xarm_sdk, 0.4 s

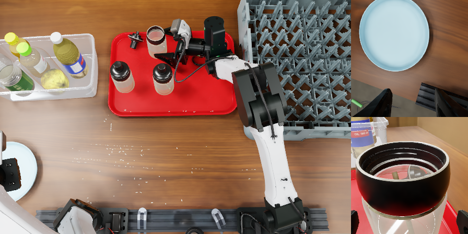R 540 61 54, 24 96 -17, 97 -24 -2, 91. L 103 415 200, 17 27 -95, 25 -94 -23, 42. Camera 18 5 889, 31 1 -95, -1 -100 -2
right.set_servo_cartesian([540.0, 60.9, 53.6, -174.9, -80.0, 70.9])
right.set_gripper_position(818)
left.set_servo_cartesian([102.9, 414.8, 199.7, -166.6, -13.2, 11.7])
left.set_gripper_position(379)

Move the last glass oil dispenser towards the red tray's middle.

right.set_servo_cartesian([539.4, 68.4, 53.6, -173.0, -80.0, 68.3])
right.set_gripper_position(817)
left.set_servo_cartesian([103.1, 415.2, 200.6, -166.5, -13.3, 11.6])
left.set_gripper_position(383)
